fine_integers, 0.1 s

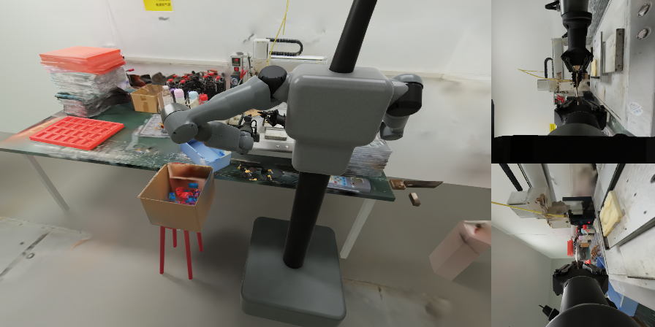R 353 302 279, 43 90 0, 0 0 -100, 7. L 317 342 276, 100 2 0, 0 1 -100, 9. Camera -810 156 828, 78 15 -61, 19 -98 0
35297,30236,27927,-15397,3506,-3442,715,31678,34175,27589,-12067,12024,-11885,880

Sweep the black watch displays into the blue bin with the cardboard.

35221,30275,27963,-15391,3482,-3430,0,31667,34166,27462,-12186,12033,-11909,3372
